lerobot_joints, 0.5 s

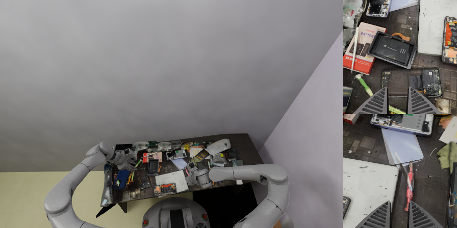R joints 29 -58 -122 -135 130 -17 -58, 451 -99 69, 40 12 -91, 33 -94 2, 25. L joints -46 69 131 -97 -46 24 -56, 523 271 137, 11 -41 -91, -97 -26 0, 29. Camera -53 56 1289, 67 -5 -74, -7 -100 0
{"right_j1.pos": 28.5, "right_j2.pos": -58.0, "right_j3.pos": -121.5, "right_j4.pos": -134.9, "right_j5.pos": 130.3, "right_j6.pos": -17.2, "right_j7.pos": -58.4, "right_grip.pos": 21, "left_j1.pos": -46.0, "left_j2.pos": 69.0, "left_j3.pos": 130.9, "left_j4.pos": -96.7, "left_j5.pos": -45.6, "left_j6.pos": 23.6, "left_j7.pos": -55.6, "left_grip.pos": 24}

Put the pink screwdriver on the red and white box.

{"right_j1.pos": 33.2, "right_j2.pos": -58.8, "right_j3.pos": -127.6, "right_j4.pos": -137.6, "right_j5.pos": 131.3, "right_j6.pos": -11.1, "right_j7.pos": -58.7, "right_grip.pos": 19, "left_j1.pos": -46.0, "left_j2.pos": 69.0, "left_j3.pos": 130.9, "left_j4.pos": -96.7, "left_j5.pos": -45.6, "left_j6.pos": 23.6, "left_j7.pos": -55.6, "left_grip.pos": 25}
